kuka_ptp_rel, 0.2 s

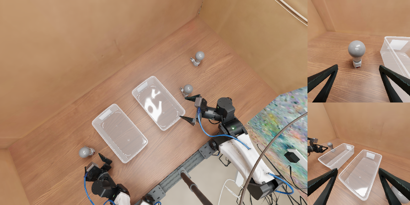R joints -13 42 33 -17 -46 -16, 268 -189 263, 78 55 -29, 56 -82 -5, 94. L joints 22 85 17 45 12 5, 352 350 114, 92 13 -37, 14 -99 0, 94. Camera 228 24 1026, 20 -14 -97, -61 -79 -1

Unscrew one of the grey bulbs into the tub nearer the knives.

R: PTP_REL {A1 0.00, A2 -0.17, A3 -0.05, A4 -0.20, A5 0.00, A6 0.01}
L: PTP_REL {A1 0.02, A2 0.07, A3 0.09, A4 0.09, A5 0.02, A6 0.01}
